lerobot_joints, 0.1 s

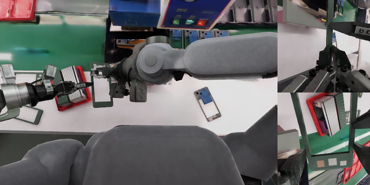R joints -105 -66 96 125 22 1 -29, 282 163 261, 12 61 -79, -14 80 59, 76. L joints 55 73 19 -137 -140 24 62, 242 194 280, 32 -76 -57, 3 -59 80, 6. Camera 110 24 880, 18 0 -98, 2 -100 0
{"right_j1.pos": -105.2, "right_j2.pos": -66.3, "right_j3.pos": 96.4, "right_j4.pos": 125.1, "right_j5.pos": 22.2, "right_j6.pos": 0.8, "right_j7.pos": -29.3, "right_grip.pos": 86, "left_j1.pos": 55.0, "left_j2.pos": 73.0, "left_j3.pos": 19.0, "left_j4.pos": -137.3, "left_j5.pos": -140.3, "left_j6.pos": 23.5, "left_j7.pos": 62.3, "left_grip.pos": 7}

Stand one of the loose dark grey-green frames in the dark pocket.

{"right_j1.pos": -105.2, "right_j2.pos": -66.3, "right_j3.pos": 96.4, "right_j4.pos": 125.1, "right_j5.pos": 22.2, "right_j6.pos": 0.8, "right_j7.pos": -29.3, "right_grip.pos": 77, "left_j1.pos": 55.0, "left_j2.pos": 73.1, "left_j3.pos": 19.0, "left_j4.pos": -137.3, "left_j5.pos": -140.3, "left_j6.pos": 23.5, "left_j7.pos": 62.3, "left_grip.pos": 0}
